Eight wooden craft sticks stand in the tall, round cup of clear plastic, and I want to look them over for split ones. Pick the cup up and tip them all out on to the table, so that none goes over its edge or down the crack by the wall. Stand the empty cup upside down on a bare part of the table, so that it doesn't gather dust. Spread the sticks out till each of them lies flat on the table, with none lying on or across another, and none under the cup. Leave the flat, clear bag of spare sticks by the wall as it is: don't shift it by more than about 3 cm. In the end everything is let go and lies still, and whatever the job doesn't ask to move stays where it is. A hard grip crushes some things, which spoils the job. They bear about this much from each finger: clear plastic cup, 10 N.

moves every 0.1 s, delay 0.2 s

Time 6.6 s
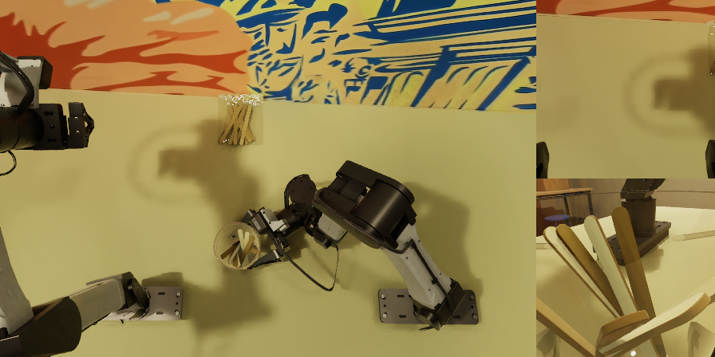C572 R477710277416507446446503584077 L409640322498587549600502501098

R489473529502525496500
R490485542502533494500
R492492552501540493500
R499498566502547492500
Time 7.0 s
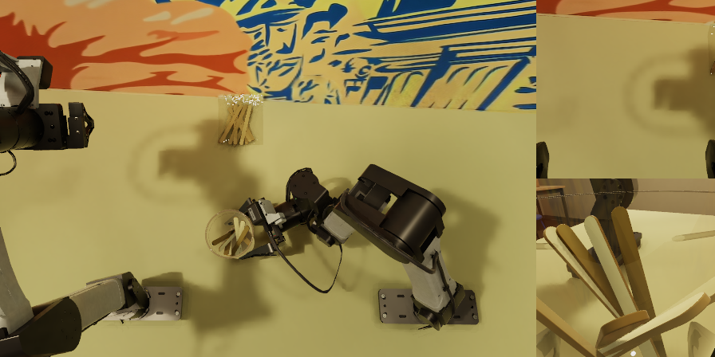C572 R474701283408511461461502592077 L409640322498587549600502501098

R506501575502553492500
R521503584505559491500
R535504590506563491500
R555503590509568490500
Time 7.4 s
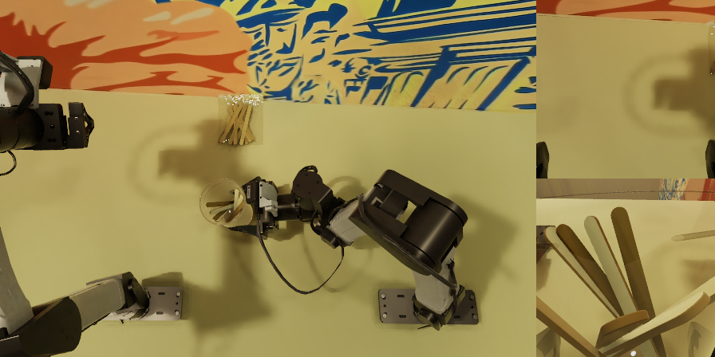C572 R473701301402521505505499600077 L409640322498587549600502501098

R571501589512571489500
R593497578515574486500
R608493567517576483500
R613488544517572480500
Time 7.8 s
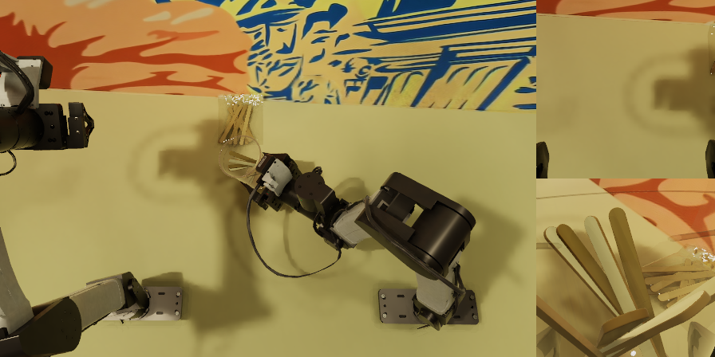C572 R486704327428528564562484577077 L409640322498587549600502501098

R611484525516567478500
R591486511512553482500
R571486504509540486500
R545491500505525492500
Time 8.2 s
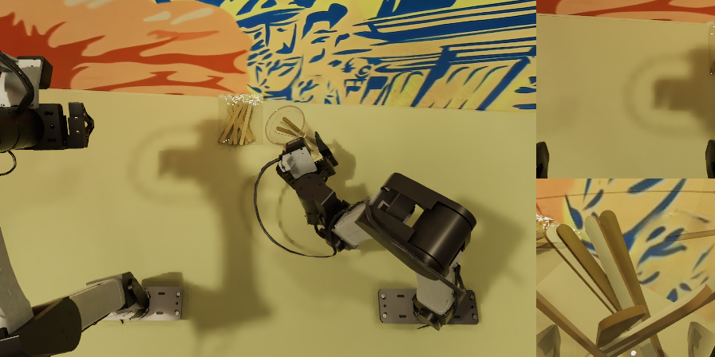C572 R514702341489522597589458519077 L409640322498587549600502501098

R528495499503515496500
R517497499502509499500
R512498500501506500500
R510499500501504501500
